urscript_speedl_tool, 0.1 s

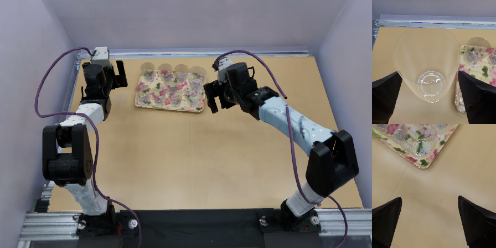R 112 794 555, -38 65 66, 87 0 50, 82. L -293 798 676, -5 27 96, 100 -1 6, 83. Camera 972, -1 87 49, 100 1 0

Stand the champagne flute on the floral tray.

speedl(in_tool([0.000, 0.000, 0.000, 0.00, 0.00, 0.00]), a=5) # right
rq_move(0) # right
speedl(in_tool([0.002, -0.001, 0.005, 0.00, 0.00, 0.00]), a=5) # left
rq_move(1) # left
